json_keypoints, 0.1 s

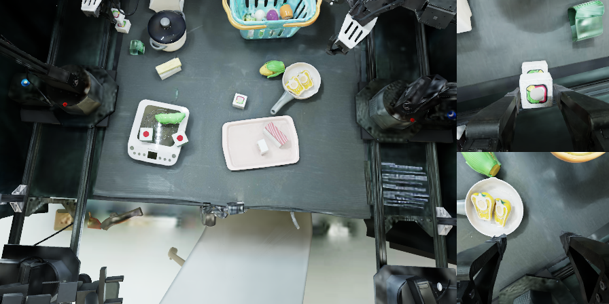R 135 -260 153, 14 22 -97, 84 -55 0, 60. L 260 386 64, -3 -18 -98, -98 17 0, 37. Camera -310 8 794, 20 1 -98, 5 -100 0
{"right": {"points": [118.5, -286.7, 269.3, 101.6, -238.5, 153.6, 168.6, -282.2, 153.3]}, "left": {"points": [263.1, 407.6, 182.3, 231.8, 391.2, 64.2, 287.5, 381.3, 64.3]}}

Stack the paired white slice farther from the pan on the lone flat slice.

{"right": {"points": [118.4, -286.6, 269.5, 101.4, -238.3, 153.8, 168.8, -282.2, 153.5]}, "left": {"points": [260.1, 404.6, 171.1, 247.3, 384.9, 53.0, 267.0, 381.6, 53.1]}}
